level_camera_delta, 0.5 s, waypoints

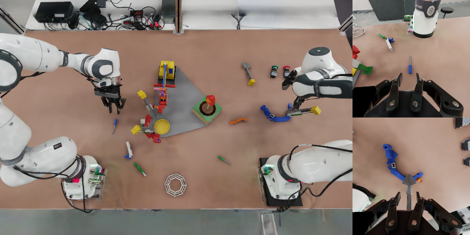R 673 919 414, 29 92 -25, 66 -1 75, 48. L -366 993 401, -10 75 -65, -99 0 15, 40. Camera 1058, 0 94 34, 100 0 0

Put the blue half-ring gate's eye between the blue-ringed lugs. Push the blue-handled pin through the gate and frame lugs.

R515547484499500500501 L495539467500499500499
